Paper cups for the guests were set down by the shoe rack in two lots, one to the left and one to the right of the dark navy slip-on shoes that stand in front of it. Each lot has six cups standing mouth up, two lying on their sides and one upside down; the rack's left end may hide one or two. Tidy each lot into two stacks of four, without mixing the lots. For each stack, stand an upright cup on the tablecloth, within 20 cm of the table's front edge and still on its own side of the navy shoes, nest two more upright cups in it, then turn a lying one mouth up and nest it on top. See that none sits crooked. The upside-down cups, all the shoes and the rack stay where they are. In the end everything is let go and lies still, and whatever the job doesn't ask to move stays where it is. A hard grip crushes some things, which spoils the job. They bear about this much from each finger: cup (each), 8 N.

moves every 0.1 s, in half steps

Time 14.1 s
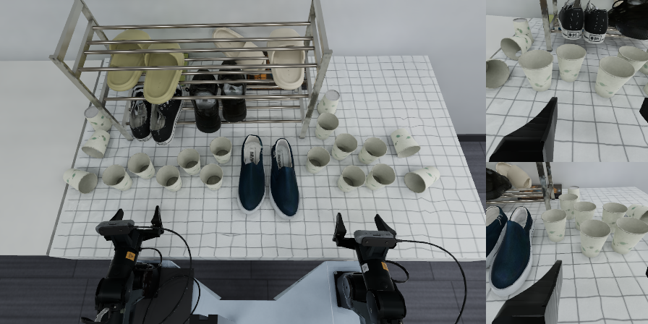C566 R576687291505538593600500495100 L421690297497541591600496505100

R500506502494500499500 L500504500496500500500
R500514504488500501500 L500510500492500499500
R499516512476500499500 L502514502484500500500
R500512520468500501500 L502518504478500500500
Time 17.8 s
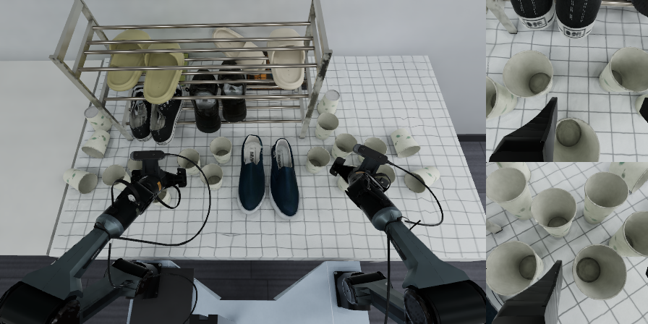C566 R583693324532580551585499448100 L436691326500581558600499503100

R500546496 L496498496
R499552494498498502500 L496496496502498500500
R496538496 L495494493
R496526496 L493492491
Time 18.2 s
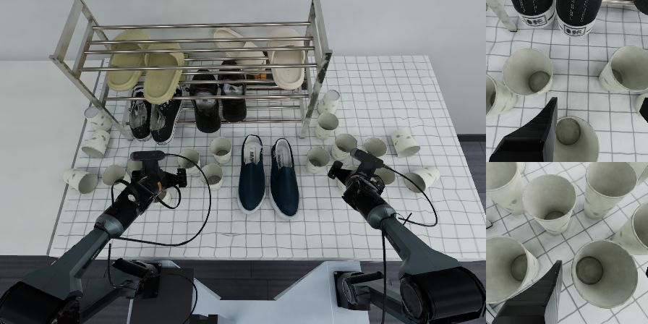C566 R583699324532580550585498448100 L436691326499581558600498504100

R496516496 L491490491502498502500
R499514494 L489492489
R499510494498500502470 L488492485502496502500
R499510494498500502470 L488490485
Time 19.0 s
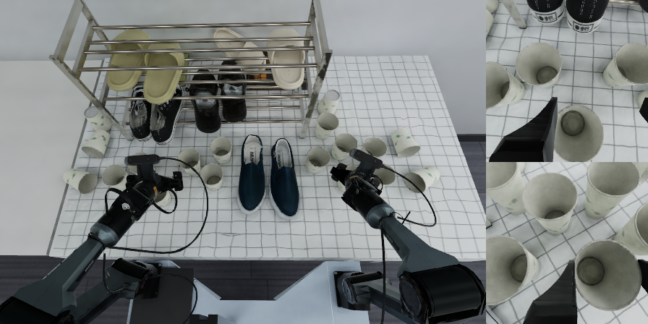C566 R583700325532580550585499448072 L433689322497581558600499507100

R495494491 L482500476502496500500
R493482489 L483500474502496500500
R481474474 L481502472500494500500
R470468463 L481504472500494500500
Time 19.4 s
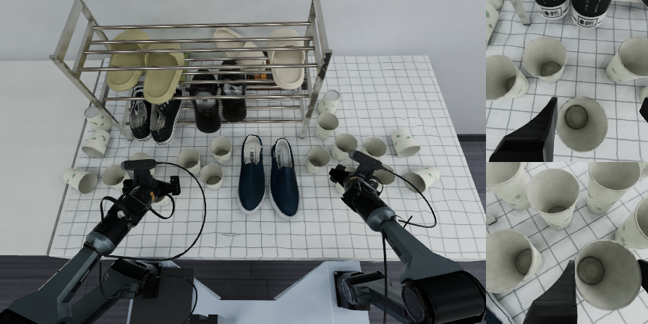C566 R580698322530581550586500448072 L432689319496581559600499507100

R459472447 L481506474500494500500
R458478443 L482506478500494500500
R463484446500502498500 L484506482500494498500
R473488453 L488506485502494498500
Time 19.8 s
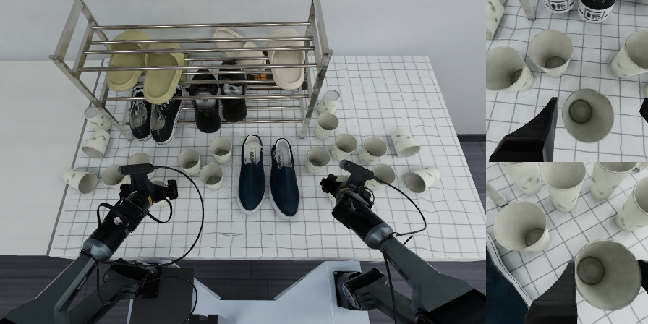C566 R573695314530581550587499450072 L430690316495581558600500509100

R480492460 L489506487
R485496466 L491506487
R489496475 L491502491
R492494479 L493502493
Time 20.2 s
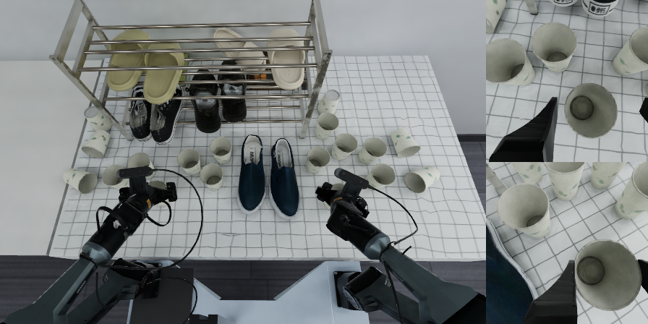C566 R569696308530581550587498450072 L429691314495581558599498511100

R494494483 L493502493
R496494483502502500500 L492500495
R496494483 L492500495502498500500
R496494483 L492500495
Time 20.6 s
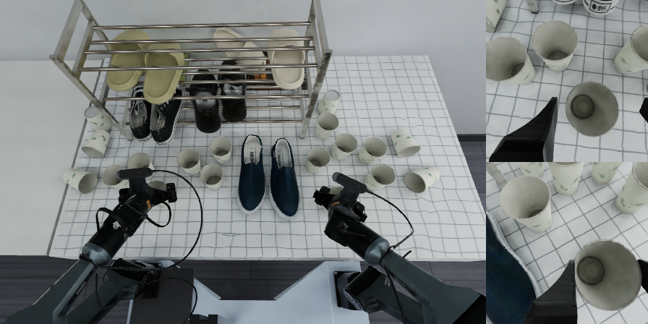C566 R567696306530581550587499450072 L429691314495581558599499511100

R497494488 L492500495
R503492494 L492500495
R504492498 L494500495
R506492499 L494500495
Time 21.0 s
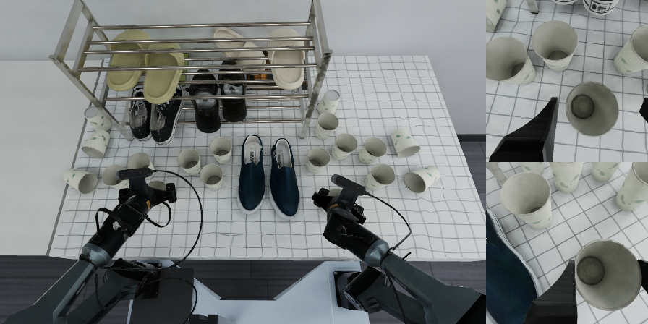C566 R567696305530581550587499450072 L429691314495581558599498511100

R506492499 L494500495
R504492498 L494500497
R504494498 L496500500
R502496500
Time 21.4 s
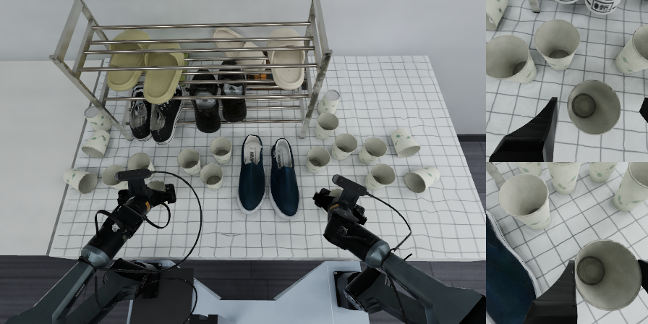C566 R567696304531581550586499449072 L428691313494581558599498512100

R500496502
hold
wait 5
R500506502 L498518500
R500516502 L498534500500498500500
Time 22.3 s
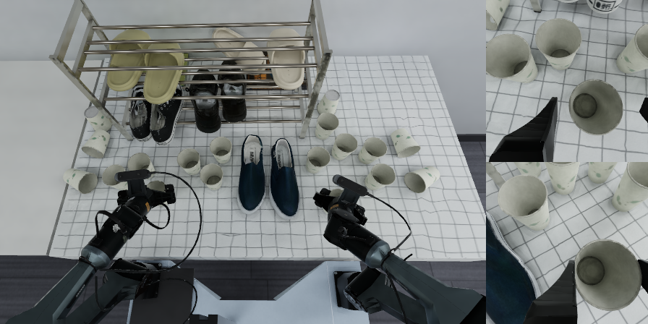C566 R568696304531581550586499449072 L428692313494581558599499512100

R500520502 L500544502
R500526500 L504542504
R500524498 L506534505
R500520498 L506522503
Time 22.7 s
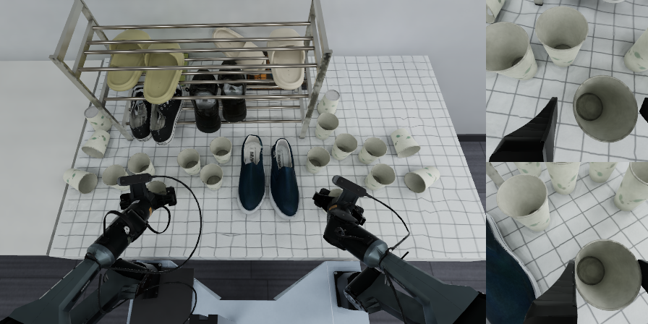C566 R567697305531580551586500448072 L427698313493580560599498514100

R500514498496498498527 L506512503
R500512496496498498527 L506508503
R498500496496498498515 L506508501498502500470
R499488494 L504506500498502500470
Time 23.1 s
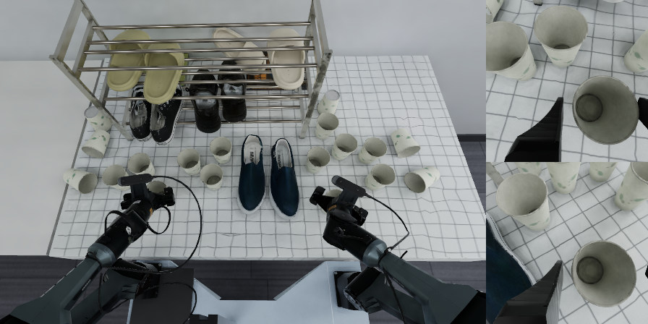C566 R567698305531580551586499449099 L427698313493580560599498514080

R504472500 L504506500498502500484
R507458507500500500500 L504504500
R526458521 L504502500
R545466531502504502500
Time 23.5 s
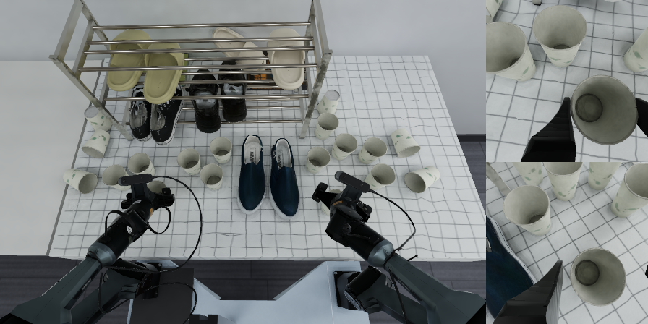C566 R570692306532580550586498448099 L427698313493580560599498513072

R562478539 L502490498
R566484545502502502500 L505480494
R554488540 L503478494
R556492540502500500500 L519476492
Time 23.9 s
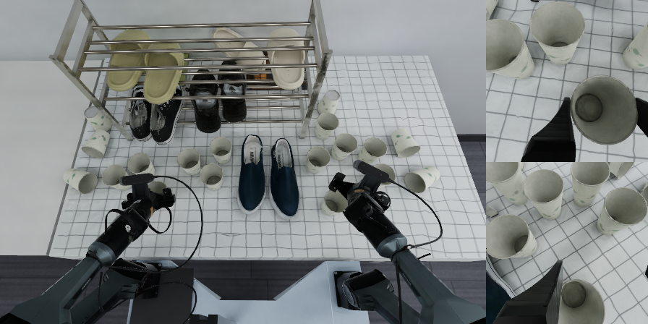C566 R581690312533581549584498446099 L429698312494582558599499512072

R562496541 L537470492500500498500
R558498538500500500500 L539468492
R560498539502500500500 L549470491504500498500
R560498537 L558474486
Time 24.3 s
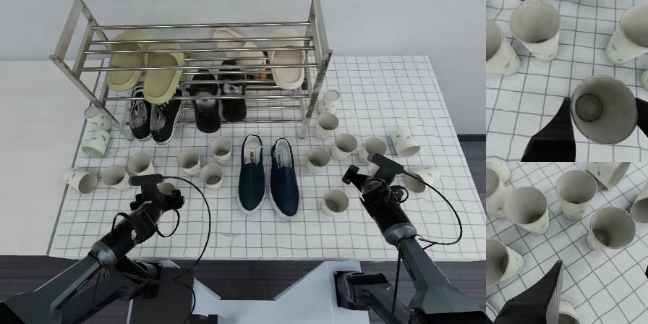C566 R592690317535581547583497444099 L437695311497582557600497510072

R560498537502500500500 L562478486502498500500
R539498528 L537482492
R531500527504500502500 L529490493
R528502525 L527494493504498502500
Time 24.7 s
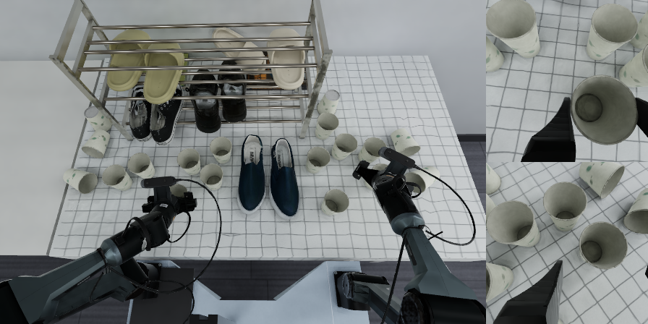C566 R599691320535581547582497443099 L446694308498582557600496509072

R530502525 L527494493
R526500523 L523492494
R522500522 L518490498504496502500
R518498520 L514490497504496502500
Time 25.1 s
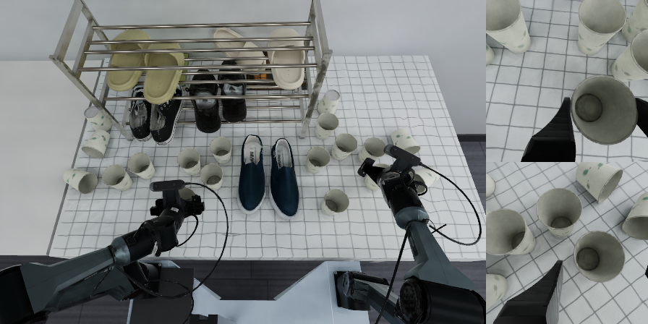C566 R603692322535582547582498443099 L451695307498582557600497508072

R516498520 L512490499504496502500
R514498518 L510490499
R514498518 L510490501
R514498516 L508490501
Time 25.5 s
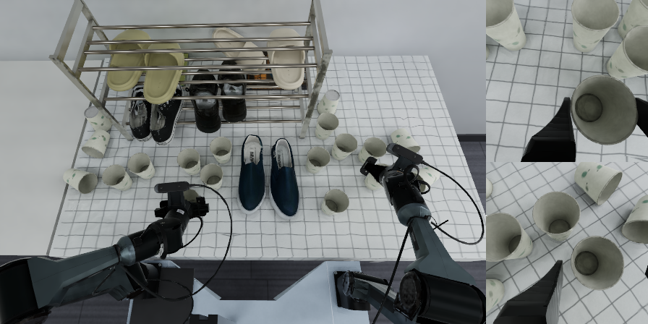C566 R605693323534582546582498443099 L454695306497582557600497508072

R510496515 L502490502
R507494513 L498488504
R503494510 L495488506
R503494510 L493488505
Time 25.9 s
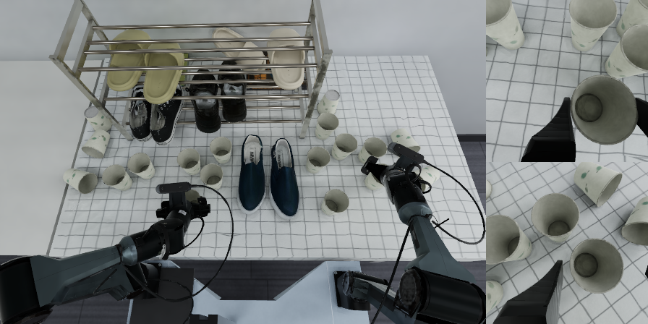C566 R606693324534582547582498443099 L454695305497582557600497508072

R503494510 L493488505
R503494510 L493488505
R503496508 L495490506
R502498504 L498492504
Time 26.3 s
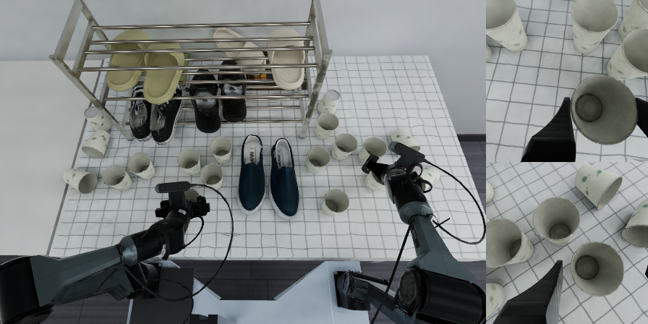C566 R606692325534581548583499444099 L454695306496581558600499509072

L500494502
hold
hold
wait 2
R500518502 L500508500502500502500
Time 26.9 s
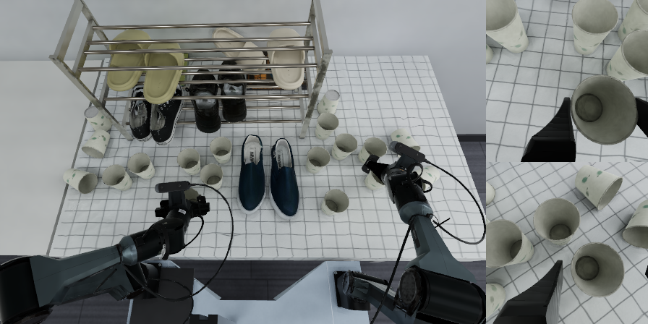C566 R606692325534581548583499444099 L454694306495581558600499510072

R500536504500502500500 L500518500504500504500
R498546502 L498524500
R496552496 L494530497
R495540493 L496526496
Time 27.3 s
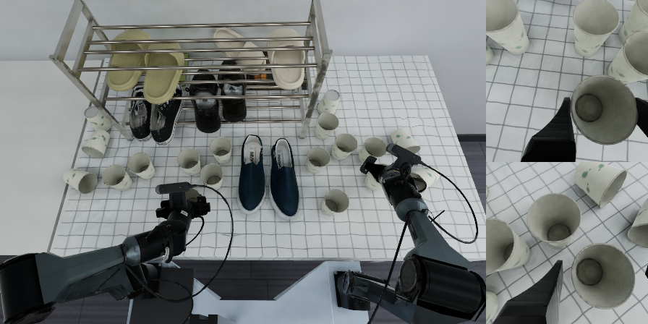C566 R607698326535580548582500442099 L453696307494579561599499511072

R495528493 L500522496
R495518491 L501518494498504502527
R495512491 L501516494496504502527
R495510491498498500471 L501510494496502502515
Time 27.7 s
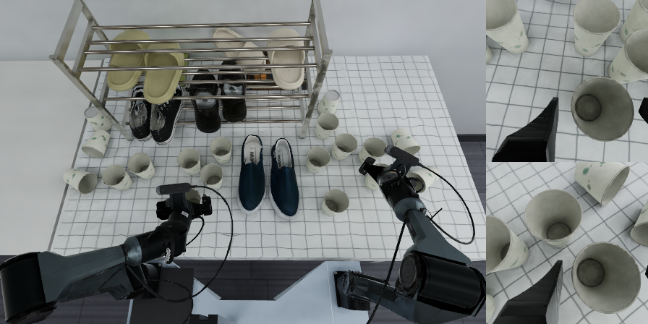C566 R607699326535580549582500442092 L454696307494579561599499510098

R495510491498498500471 L501504494
R495510491496500500485 L499494494
R495508491 L501484492
R495506489 L500472496
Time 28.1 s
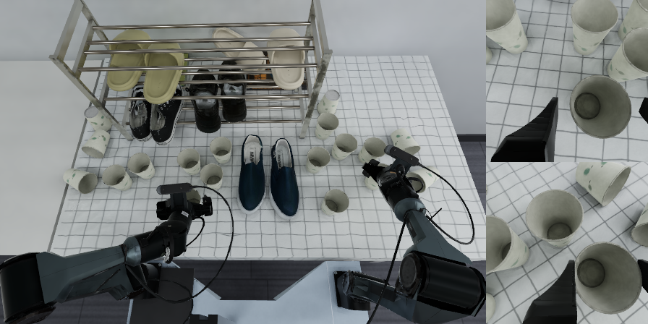C566 R607699327535580550582500443073 L454695306494580560600500509099

R497506490 L500466500
R495492487 L503468508500500500500
R492480485 L506472515
R474460479498496498500 L512478519
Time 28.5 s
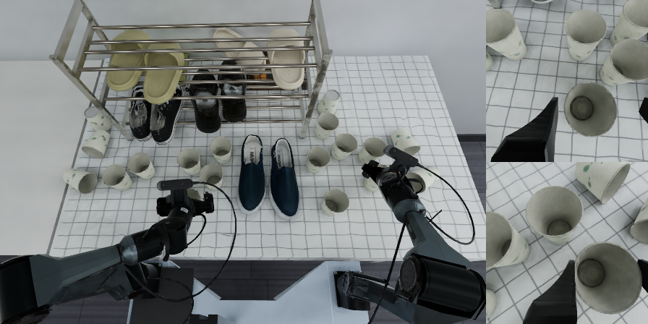C566 R606698325535581548582499443073 L456690308496579561600499508099

R458442479502492496500 L516484524
R458444483502492496500 L512492521498500502500
R454446479500492498500 L514500522
R450442477500490498500 L520502524
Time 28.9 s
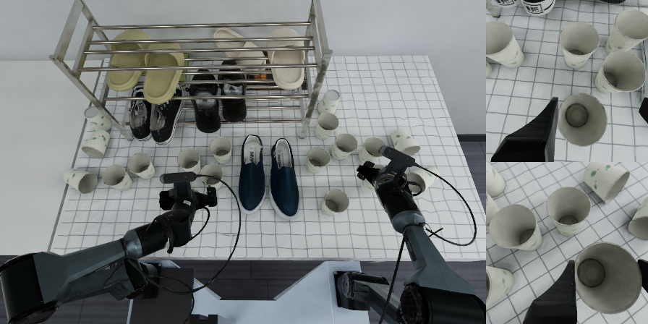C566 R598691322533580550585498447073 L458688312495579561600500508099

R444434476502488496500 L525504529496502500500
R461448486502492498500 L518504520
R461448484502490498500 L522506520
R452444479502488498500 L528506525
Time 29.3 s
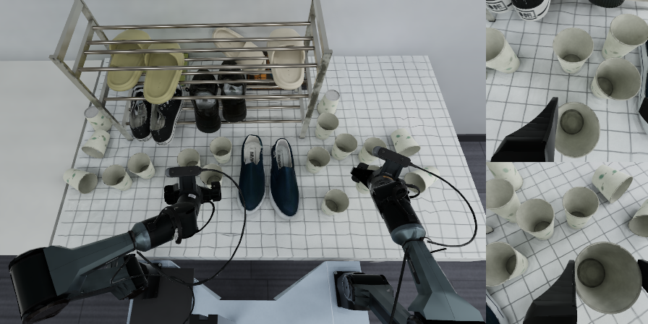C566 R591683318531580552588497452073 L461688315495579561600501508099

R442434474504484498500 L531506531496502496500
R435442467502484500500 L534506536496504496500
R434452463502482502500 L534508538496504496500
R437464465500484502500 L533508534
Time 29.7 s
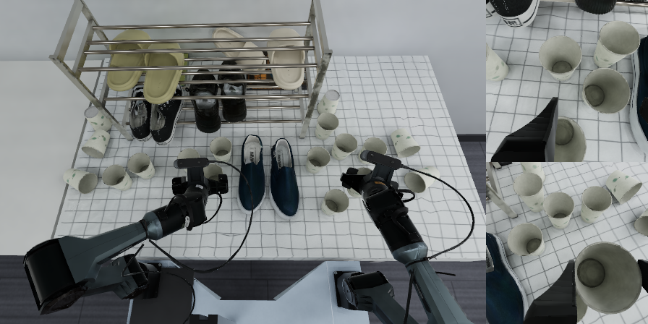C566 R580676313526579555593496462073 L466688321496580560600500506099

R447478468500488504500 L527510529
R457486473501490506500 L520510522
R464492476502492504500 L514510518
R470496479500494504500 L512510515
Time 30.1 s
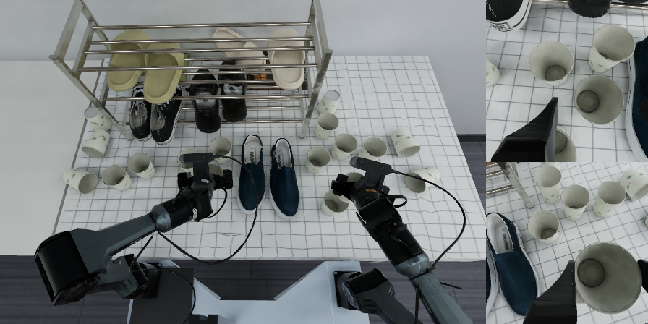C566 R572674309520580557595498469073 L469689324497580560600499506099

R478500480498496502500 L511510513498502498500
R486500482500496502500 L511508513
R488500485 L509506511
R489500487500496500500 L509506511
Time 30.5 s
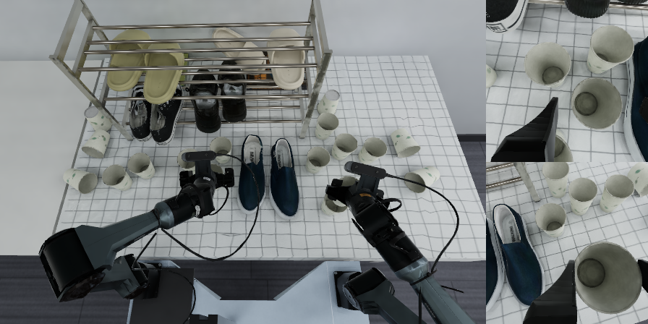C566 R569675307517580557596499472073 L470690326497580560600499506099

R489498487 L509506511
R489498487500496500500 L509506511
R495498491 L507504509
R501498494 L505504507
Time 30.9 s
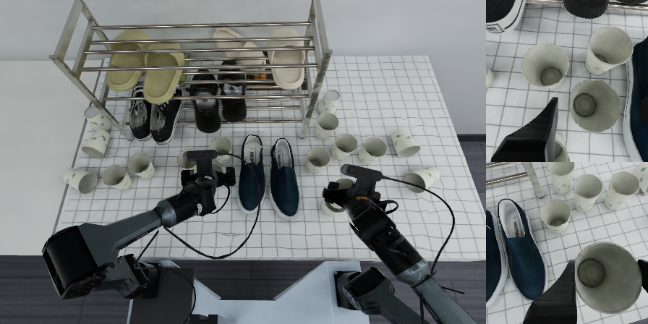C566 R567675306516581557597499474073 L471690327497580559600499506099

R502496496 L503504506
R502496496 L504504504
R502496496 L504504504
R502496496 L504502504
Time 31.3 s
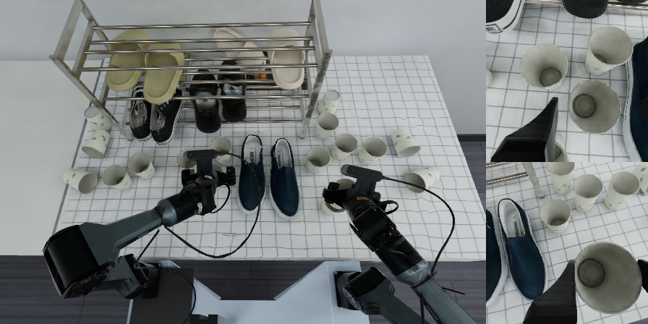C566 R567675306516581557597499474073 L471691327498580559600499506099

R502496498
hold
hold
hold
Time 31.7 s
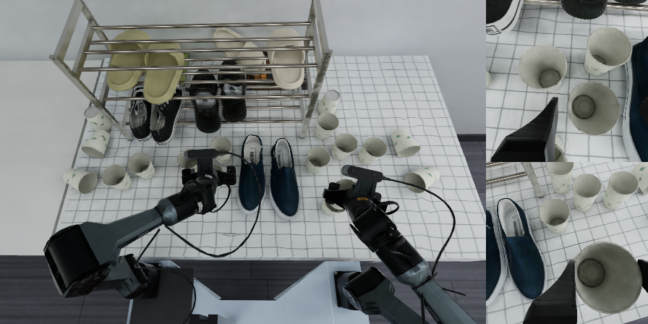C566 R567675305516581557597499474073 L471691327498580559600499505099

hold
R502502504 L498518500
R503506508 L494536499
R501518508 L494548499
R499530508 L492550497498500502500
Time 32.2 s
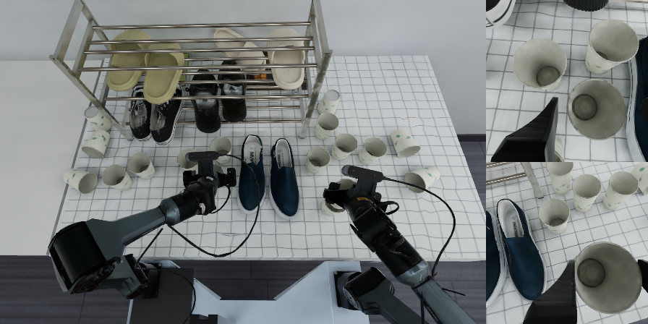C566 R567675306516580557596499474073 L471695328499581559600498505099

R497550506 L494536497
R499562506 L494522497
R497562506 L494512499
R495558506 L494508499
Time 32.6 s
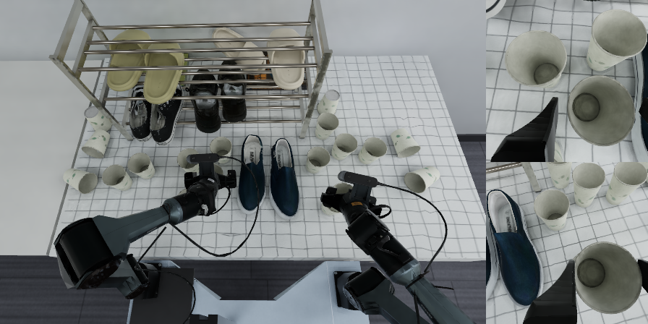C566 R568684306516580558597499474073 L471699328499581559600498505099

R495546506 L492506497500498502472
R495536506 L492504497500498502472
R495526506 L492504497500498502484
R496520504 L492504497
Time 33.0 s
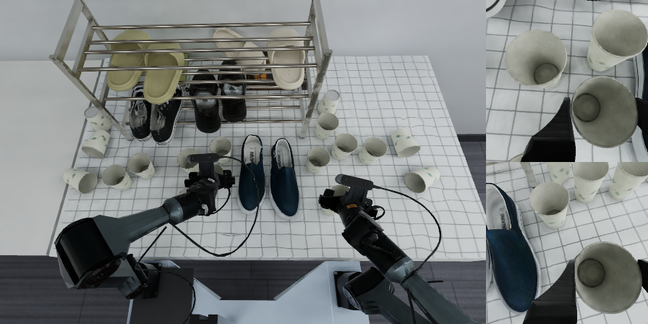C566 R568689306516579559596500473073 L471699328499581559600498505072

R496512502498498500527 L494502497
R496508502498500500527 L496502498
R498496500498500500514 L497490494
R498484500 L497476492
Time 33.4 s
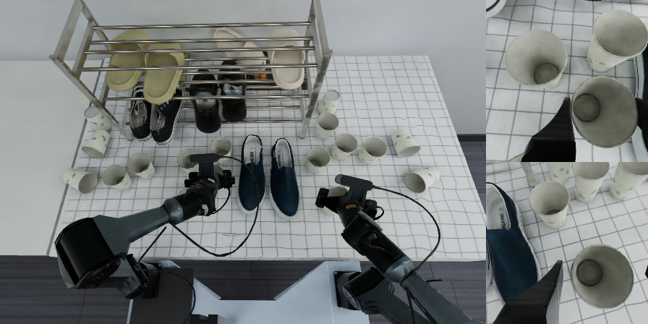C566 R568689306516579559596500473098 L471699328499581559600498505072

R497470508 L493450487502504500500
R496460516498496498500 L492422485504506498500
R493468531498494498500 L492404483506508497500
R489480545498492498500 L492398481506508497500
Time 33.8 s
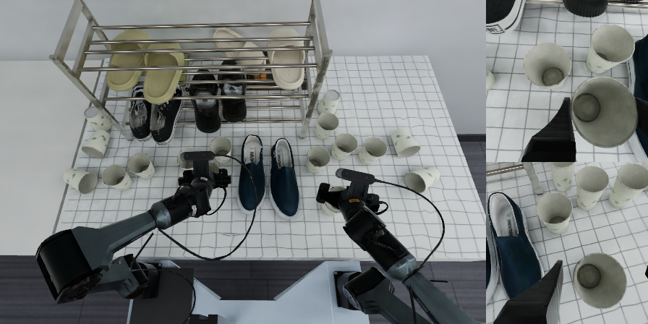C566 R567683309516579559597499475098 L469689326500580560600498502072

R489490549498492500500 L492408481506508497500
R481504564500488502500 L488420477504508498500
R476512578500486502500 L485428474502510498500
R474512578502486504500 L487438474502508498500
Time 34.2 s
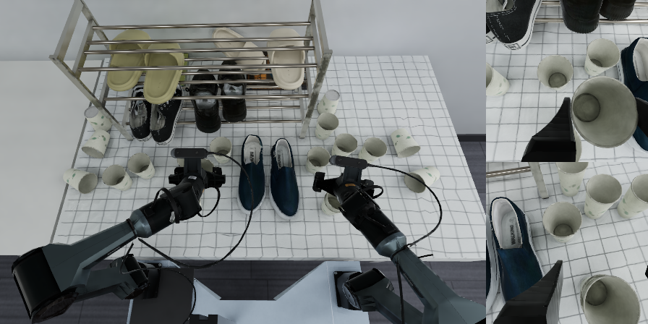C566 R565685318514580558598496481098 L466677323503579562600498497072

R473514580502486504500 L478454463500508498500
R473518580502486504500 L472468457498508498500
R476518576502488504500 L469478454496508500500
R482510554502492504500 L479488466496506500500
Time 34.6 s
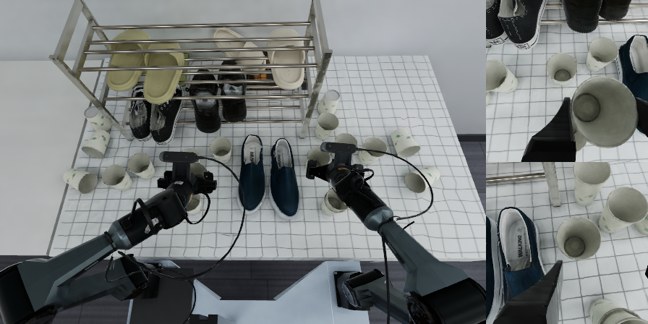C566 R562689329510581558599497488098 L461673317505579561600498494072

R485508545504494504500 L479494466496506500500
R488508541504494504500 L479498466498506500500
R488510541504494504500 L479498466498506500500
R488508539502494502500 L483498470498506500500
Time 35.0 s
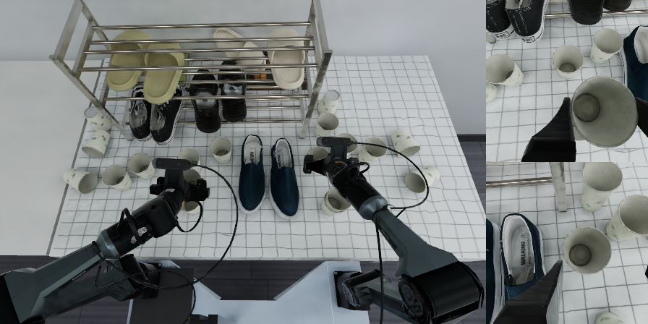C566 R560691335507581558600497491098 L458673313506580560600499492072

R490504535 L485498474
R493502529502496502500 L488498477
R493502527 L490498479496504498500
R493504525504496504500 L490496481
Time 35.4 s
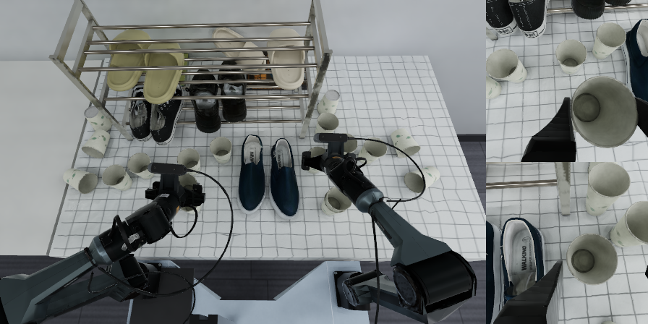C566 R559692338507581558600497493098 L456674310507580559600499490072

R493504527504498504500 L490496481
R493502523 L492496483
R494500519 L495496487
R497498514 L497496492
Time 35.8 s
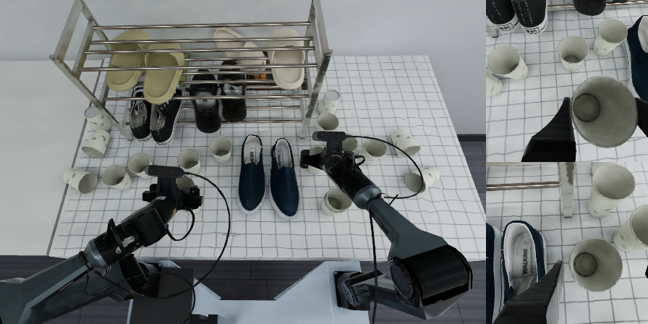C566 R558692340506581558600497494098 L454674308507581559599499490072

R497498512 L501494492
R497496512 L501494494
R497496512 L501494494
R499498510 L500494496
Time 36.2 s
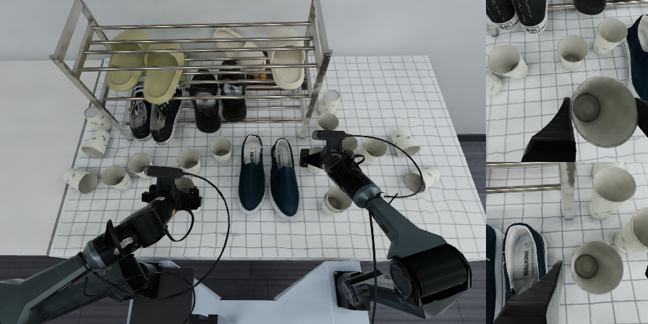C566 R558692341505581559600498494098 L454674308507581559599499490072

R499500506 L502496496
L502496498
hold
hold
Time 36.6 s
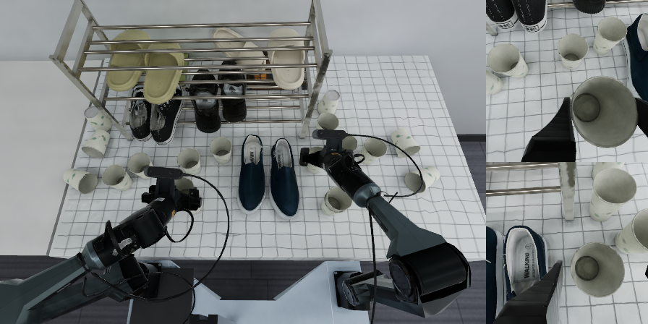C566 R558692341505580559600499494098 L454674307507581558599498489072

hold
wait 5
R500516502 L500516500498502498500
R498534502500498500500 L502534502499502494500
R498544500 L504556502499502494500
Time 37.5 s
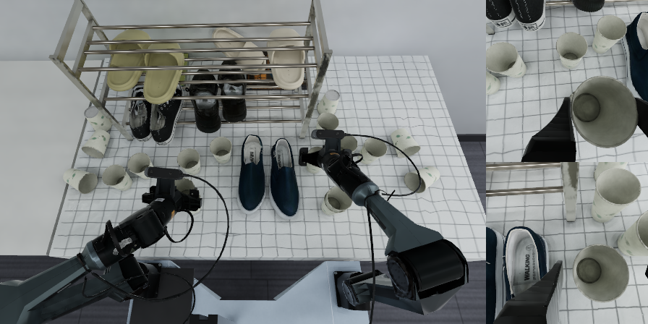C566 R557694342504580560600499495098 L454676307509581558599497488072

R501550494 L504570502
R503540492 L504568502
R503528492 L504562504
R503516492 L504550504
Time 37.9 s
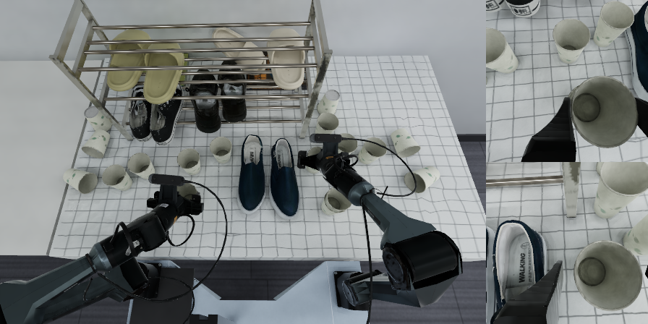C566 R557699343504580560600499495098 L454685307511581558599494488072

R503512492 L502542504
R503510492496500500472 L502530504
R503510490496500500472 L502524502
R503508490496500500485 L502518502498500502527
